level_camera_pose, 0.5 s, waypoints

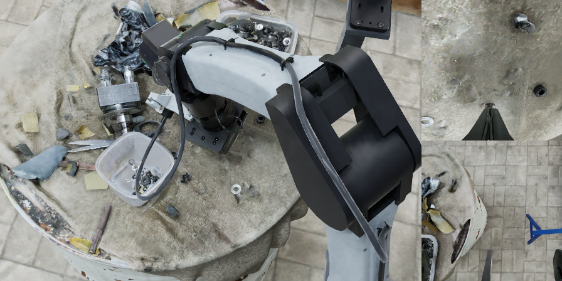R 40 470 788, -49 87 9, 19 1 98, 98. L 31 744 371, 27 96 11, 45 -22 86, 3. Camera 792, 0 90 43, 100 0 0
R510618447451587509519501598098 L508686343527596511545478586003

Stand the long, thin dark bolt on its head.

L510685347546588493530492595000
